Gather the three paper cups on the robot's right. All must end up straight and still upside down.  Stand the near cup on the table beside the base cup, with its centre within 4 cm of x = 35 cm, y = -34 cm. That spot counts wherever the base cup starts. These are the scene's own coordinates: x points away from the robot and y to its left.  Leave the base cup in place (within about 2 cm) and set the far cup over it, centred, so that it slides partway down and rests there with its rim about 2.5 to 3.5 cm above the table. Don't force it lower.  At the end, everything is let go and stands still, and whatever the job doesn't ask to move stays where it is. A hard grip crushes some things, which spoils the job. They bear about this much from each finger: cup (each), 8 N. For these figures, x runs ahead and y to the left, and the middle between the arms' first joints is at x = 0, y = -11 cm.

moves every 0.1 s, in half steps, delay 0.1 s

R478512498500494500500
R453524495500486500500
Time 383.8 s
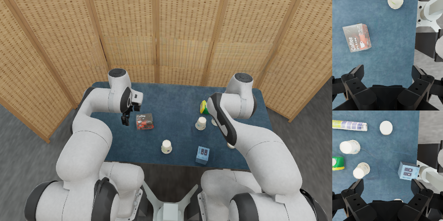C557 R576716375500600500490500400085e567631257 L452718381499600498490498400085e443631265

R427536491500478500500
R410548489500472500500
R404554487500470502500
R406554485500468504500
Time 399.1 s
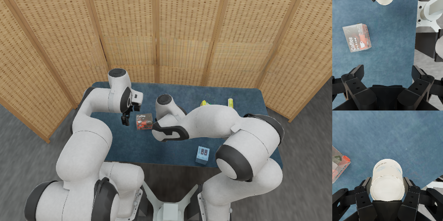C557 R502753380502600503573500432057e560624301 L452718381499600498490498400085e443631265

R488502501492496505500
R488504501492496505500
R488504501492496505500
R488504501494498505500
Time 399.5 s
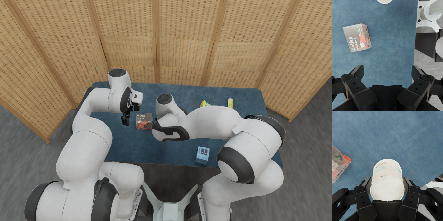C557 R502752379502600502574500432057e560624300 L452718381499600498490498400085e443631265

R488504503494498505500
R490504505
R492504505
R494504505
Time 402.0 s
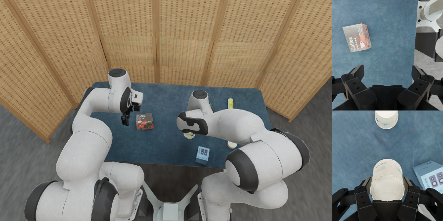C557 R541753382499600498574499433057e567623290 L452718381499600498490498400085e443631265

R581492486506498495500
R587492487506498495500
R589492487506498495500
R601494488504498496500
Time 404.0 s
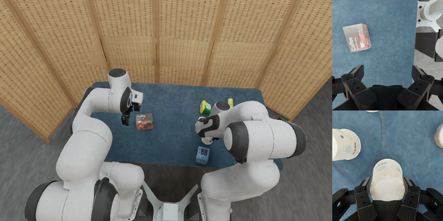C557 R572773381499600498574500432057e571624307 L452718381499600498490498400085e443631265

R502522502
R502522502
R502518500504498498511
R502512500504498498511
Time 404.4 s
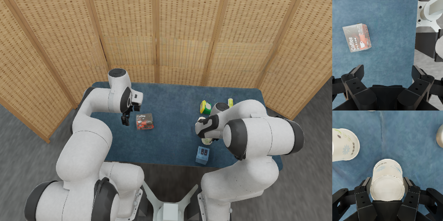C557 R572775381499600499574500433057e571624309 L452718381499600498490498400085e443631265

R502508502504498498511
R502504502
R502504500
R502504498
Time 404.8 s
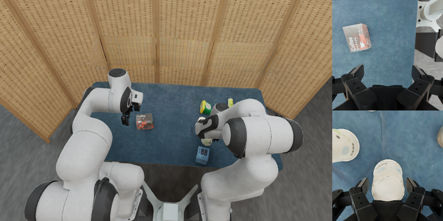C557 R572776381500600499574500433068e571625310 L452718381499600498490498400085e443631265

R500504496
R499504494
R498502496
hold
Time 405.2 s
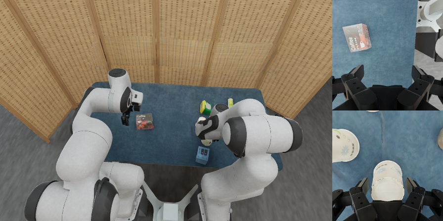C557 R573777381500600500575500434068e571625311 L452718381499600498490498400085e443631265

hold
hold
hold
hold
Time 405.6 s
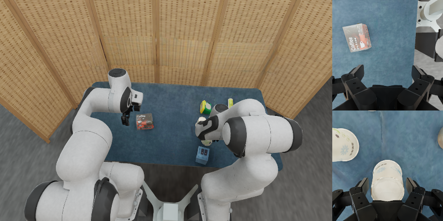C557 R572777381501600500575500433068e571625311 L452718381499600498490498400085e443631265

R500470500
R500444500
R505400506
R507360513
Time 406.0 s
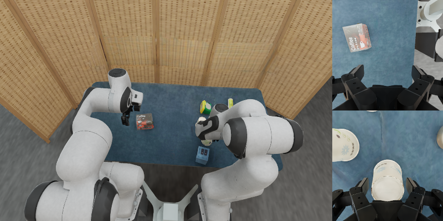C557 R572775381501600500575499433068e571624308 L452718381499600498490498400085e443631265

R524364536
R537384553
R548416562
R541454546
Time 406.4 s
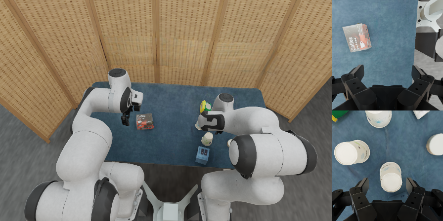C557 R574758387501600502574501432068e572623295 L452718381499600498490498400085e443631265

R545476552494496501507
R548486562494494501507
R556488577494494501507
R549494566494494501500
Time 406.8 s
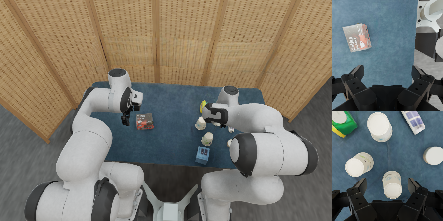C557 R580752394501600503573501431074e573623296 L452718381499600498490498400085e443631265

R549494569492494501500
R548494574492494503500
R550490583494494503500
R541492568494494505500
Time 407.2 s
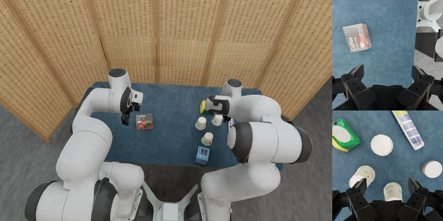C557 R587751404502600502573500431075e573624305 L452718381499600498490498400085e443631265

R534516563494496505500
R528534556495496507500
R521544552495496507500
R514536543497496508500
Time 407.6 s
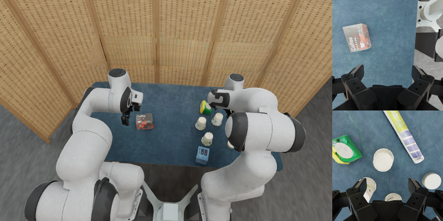C557 R593753412504600501573498432075e574626314 L452718381499600498490498400085e443631265

R510536535499496508500
R503534526501496508500
R500530520501496508500
R498526516501496508500
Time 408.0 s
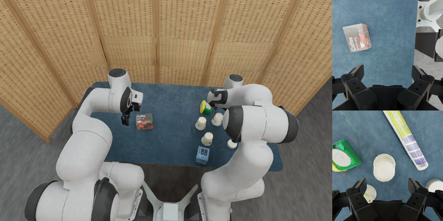C557 R595759416504600499573497432075e574628322 L452718381499600498490498400085e443631265

R498520516501496508500
R498512516501496508500
R498512516501496508500
R496512517501496508500
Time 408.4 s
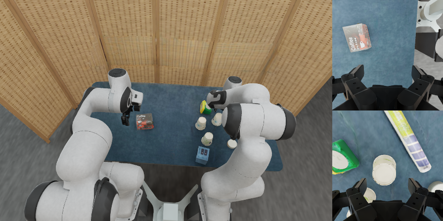C557 R595763416504600499573497432075e574630325 L452718381499600498490498400085e443631265

R496514517501496508500
R495516515501496508500
R495510515501496508500
R495506515503496508500
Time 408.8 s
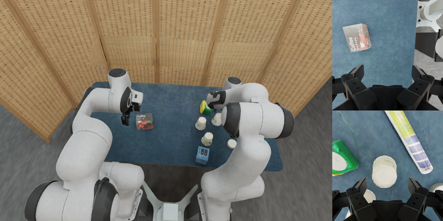C557 R595765417504600499573496432075e574630327 L452718381499600498490498400085e443631265

R495500515503496508500
R495498513503496508500
R493496511501496508500
R493498511501496508500
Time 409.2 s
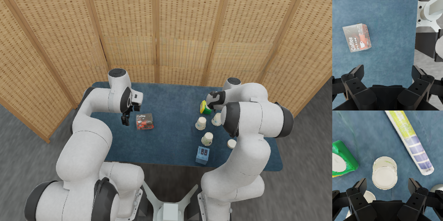C557 R595766417504600499573497432075e574631328 L452718381499600498490498400085e443631265

R495498509501496508500
R497498506501498506500
hold
hold
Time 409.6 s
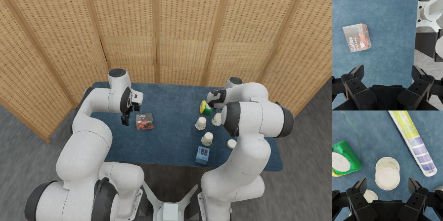C557 R595766418501600501574500433075e574631328 L452718381499600498490498400085e443631265

hold
hold
hold
hold
